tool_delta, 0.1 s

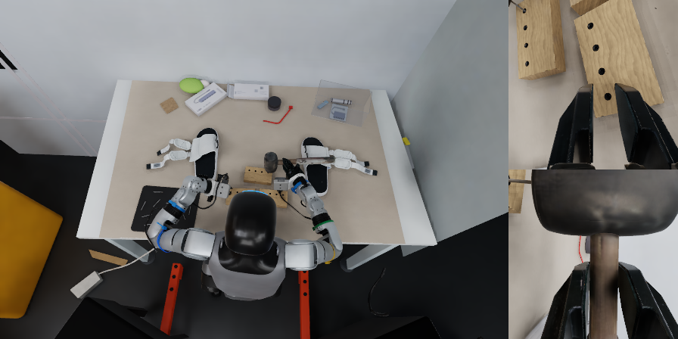R 135 947 551, -44 18 88, -7 -98 17, 20. L -76 977 441, 69 71 18, -22 43 -88, 16. Camera 1037, 2 88 48, 100 -2 0

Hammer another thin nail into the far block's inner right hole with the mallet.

R500492499502500500480 L478533452487485537501
